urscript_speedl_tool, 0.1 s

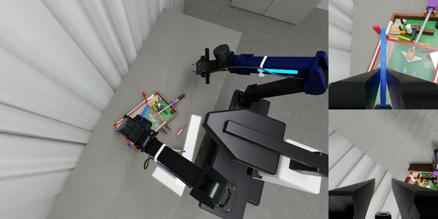R 164 749 447, -70 65 29, 7 47 -88, 29. L -107 756 176, -10 78 62, 80 43 -41, 8. Camera 962, 0 96 28, 100 0 0

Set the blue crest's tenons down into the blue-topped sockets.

speedl(in_tool([0.003, 0.003, 0.002, 0.00, 0.00, 0.00]), a=5) # right
rq_move(165) # right
speedl(in_tool([-0.111, -0.075, -0.014, 0.09, -0.52, -1.27]), a=5) # left
rq_move(255) # left
